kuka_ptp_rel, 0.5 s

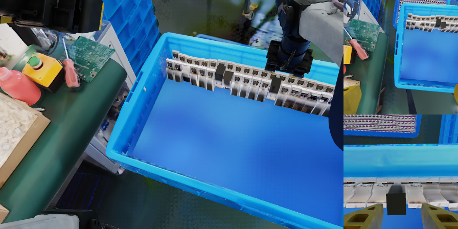R joints 18 157 130 -53 4 23, 523 -69 126, 18 -2 -98, -9 -100 0, 37. L joints 14 78 98 -82 6 11, 280 281 501, 47 1 -88, 2 -100 0, 94. Camera 56 14 745, 40 25 -88, 28 -95 -14

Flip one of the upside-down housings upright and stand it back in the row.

R: PTP_REL {A1 0.03, A2 0.34, A3 -0.11, A4 0.21, A5 -0.61, A6 -0.03}
R: GRIP(37.1)
